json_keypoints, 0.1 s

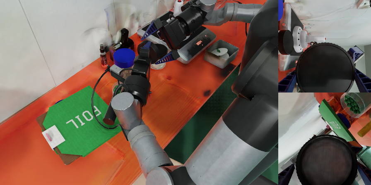R 398 -21 225, 32 91 -27, -64 0 -76, 103. L 399 -12 220, 43 -90 1, 0 1 100, 90. Camera 42 528 772, 38 -51 -77, -80 -59 0
{"right": {"points": [359.1, -130.1, 257.7, 437.6, -21.4, 271.8, 358.4, -21.4, 178.1]}, "left": {"points": [348.1, 96.2, 219.4, 399.4, -11.9, 275.2, 399.5, -12.5, 164.9]}}

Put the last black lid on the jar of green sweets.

{"right": {"points": [359.4, -164.6, 260.2, 436.9, -55.7, 272.9, 359.9, -56.9, 180.1]}, "left": {"points": [347.8, 96.2, 219.6, 399.2, -12.0, 267.0, 399.2, -12.5, 173.4]}}
